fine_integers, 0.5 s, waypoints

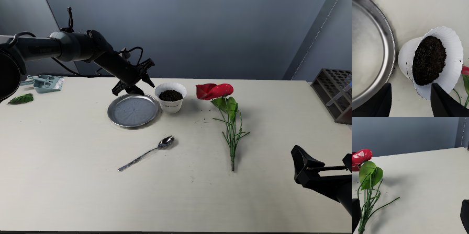R 176 -306 189, 96 -9 -26, -11 -99 -10, 100. L 486 95 126, 32 -50 -80, 22 -79 58, 41. Camera -12 -2 487, 70 -1 -71, 0 -100 2
17636,-30557,18890,-24743,2364,-19097,9980,48576,9450,12636,25020,4195,3322,4060

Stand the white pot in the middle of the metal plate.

21155,-26527,24857,-24553,2026,-15911,7991,50476,6516,8340,25027,4114,3309,2868
